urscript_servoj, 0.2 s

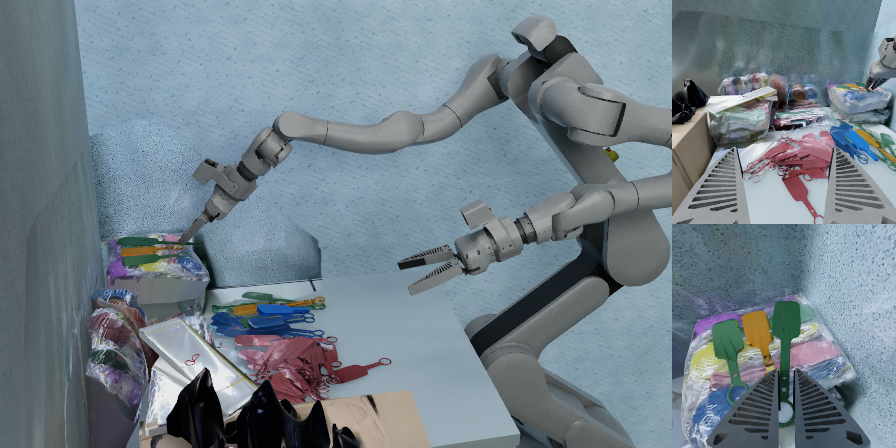R joints 5 19 14 -49 -4 -58 -29, 820 -172 185, 65 -19 -74, -23 -97 5, 18. L joints 128 -3 -9 -163 -5 16 -6, 337 257 242, 93 -1 -37, -2 -100 -2, 119. Camera 641 1722 900, -10 -93 -34, -99 11 0
servoj([0.0951, 0.3269, 0.2391, -0.8627, -0.0622, -1.0173, -0.4987]) # right
rq_move(216) # right
servoj([2.2400, -0.0452, -0.1572, -2.8525, -0.0853, 0.2876, -0.1114]) # left
rq_move(2) # left

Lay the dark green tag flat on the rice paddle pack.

servoj([0.0909, 0.3258, 0.2426, -0.8802, -0.0574, -1.0198, -0.4880]) # right
rq_move(212) # right
